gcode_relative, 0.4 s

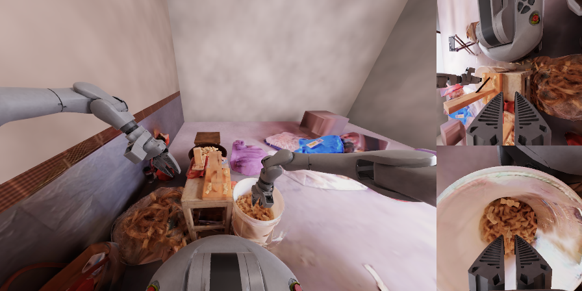R 511 -217 306, 15 0 -99, 0 100 0, 29. L 474 217 602, 0 -50 -86, 0 86 -50, 31. Base. Camera 37 22 999, 86 -1 -51, -1 -100 0

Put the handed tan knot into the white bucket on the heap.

T1 G91 G1 X-14.3 Y-1.2 Z91.0 A0.1 B0.1 C-0.1 S31.1
T2 G91 G1 X0.0 Y0.0 Z0.0 A0.0 B0.0 C0.0 S31.9
